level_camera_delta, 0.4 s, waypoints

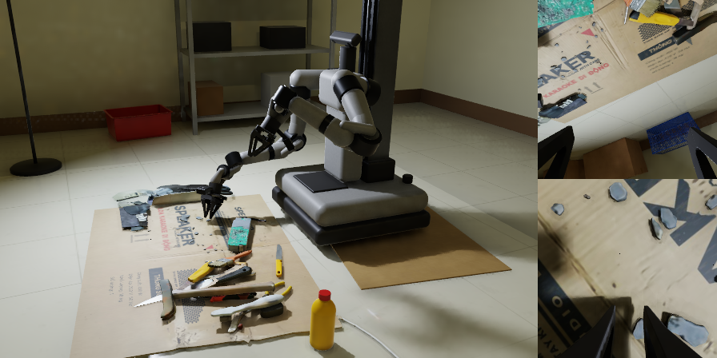R -247 847 1886, -22 87 -45, -91 -1 42, 22. L -53 502 1631, -54 82 -18, -11 -29 -95, 89. Camera 879, 0 34 94, 100 0 0

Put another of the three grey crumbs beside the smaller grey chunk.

R519500410500499500501
